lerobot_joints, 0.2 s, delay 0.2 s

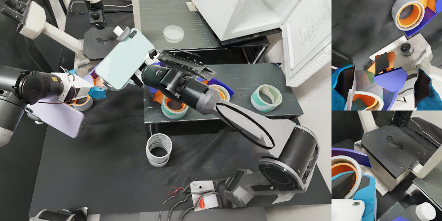R joints 43 91 -75 -17 22 140, 436 48 218, 74 42 -53, 61 -74 27, 16. L joints -14 78 -78 6 61 -25, 395 156 197, 57 -12 -81, 53 81 25, 79. Camera -3 5 714, 45 -14 -88, -18 -98 7
{"right_j1.pos": 43.2, "right_j2.pos": 90.8, "right_j3.pos": -74.6, "right_j4.pos": -17.4, "right_j5.pos": 21.7, "right_j6.pos": 140.1, "right_grip.pos": 12, "left_j1.pos": -13.7, "left_j2.pos": 78.1, "left_j3.pos": -78.0, "left_j4.pos": 5.8, "left_j5.pos": 60.9, "left_j6.pos": -25.0, "left_grip.pos": 58}

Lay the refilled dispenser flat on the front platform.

{"right_j1.pos": 43.9, "right_j2.pos": 90.7, "right_j3.pos": -75.0, "right_j4.pos": -19.3, "right_j5.pos": 21.8, "right_j6.pos": 140.7, "right_grip.pos": 0, "left_j1.pos": -14.0, "left_j2.pos": 78.2, "left_j3.pos": -77.5, "left_j4.pos": 6.6, "left_j5.pos": 61.0, "left_j6.pos": -22.8, "left_grip.pos": 60}
